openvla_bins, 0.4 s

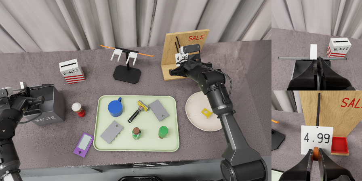R 197 -106 771, -13 -34 93, 98 -19 7, 9. L -399 6 695, -12 -55 83, 98 -17 3, 0. Camera 848, -2 -46 -89

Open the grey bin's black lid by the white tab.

129 122 120 127 128 128 20 123 101 134 123 130 128 0
